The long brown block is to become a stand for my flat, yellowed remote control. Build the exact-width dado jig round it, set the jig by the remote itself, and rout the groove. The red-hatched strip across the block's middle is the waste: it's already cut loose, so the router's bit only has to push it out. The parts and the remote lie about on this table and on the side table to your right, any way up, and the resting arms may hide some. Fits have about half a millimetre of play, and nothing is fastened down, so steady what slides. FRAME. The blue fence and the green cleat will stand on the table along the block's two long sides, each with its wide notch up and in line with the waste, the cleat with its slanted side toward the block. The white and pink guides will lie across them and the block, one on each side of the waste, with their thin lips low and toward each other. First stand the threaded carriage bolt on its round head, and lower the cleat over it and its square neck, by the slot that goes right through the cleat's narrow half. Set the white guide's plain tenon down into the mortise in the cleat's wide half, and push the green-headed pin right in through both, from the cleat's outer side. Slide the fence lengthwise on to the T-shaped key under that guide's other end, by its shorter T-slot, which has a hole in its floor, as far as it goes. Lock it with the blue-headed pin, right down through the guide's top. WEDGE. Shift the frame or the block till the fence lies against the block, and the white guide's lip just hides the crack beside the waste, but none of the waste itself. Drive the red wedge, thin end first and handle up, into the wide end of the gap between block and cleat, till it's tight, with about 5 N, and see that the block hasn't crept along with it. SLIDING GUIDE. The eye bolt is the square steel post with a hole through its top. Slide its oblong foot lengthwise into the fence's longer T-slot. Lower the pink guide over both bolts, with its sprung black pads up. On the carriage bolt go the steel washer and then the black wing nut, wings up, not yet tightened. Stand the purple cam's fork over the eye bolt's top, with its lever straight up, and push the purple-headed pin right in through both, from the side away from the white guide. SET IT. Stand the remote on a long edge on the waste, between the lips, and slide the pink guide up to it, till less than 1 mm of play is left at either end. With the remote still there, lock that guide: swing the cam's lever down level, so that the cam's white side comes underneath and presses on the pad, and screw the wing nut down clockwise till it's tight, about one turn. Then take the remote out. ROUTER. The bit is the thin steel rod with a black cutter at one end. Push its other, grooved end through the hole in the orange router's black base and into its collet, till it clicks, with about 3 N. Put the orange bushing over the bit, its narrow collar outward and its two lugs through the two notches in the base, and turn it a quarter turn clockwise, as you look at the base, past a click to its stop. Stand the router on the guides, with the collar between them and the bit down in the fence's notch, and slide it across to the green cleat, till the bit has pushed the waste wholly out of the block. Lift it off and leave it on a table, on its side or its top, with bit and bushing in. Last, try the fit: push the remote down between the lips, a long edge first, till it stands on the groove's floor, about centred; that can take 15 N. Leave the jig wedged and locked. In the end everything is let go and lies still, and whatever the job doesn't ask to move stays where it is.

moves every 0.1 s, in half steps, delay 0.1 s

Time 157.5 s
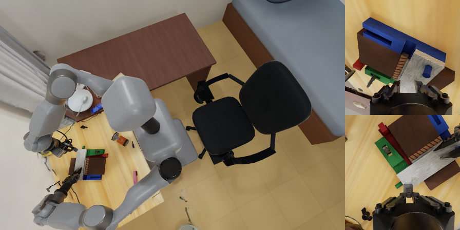C573 R351773272499600500451500413012e395648332 L353789247505570571411535471029e434705194

R599502426501472498490
R596508423500472500490e500506471
R593518426500474500490e488518470
R598526425501472498490
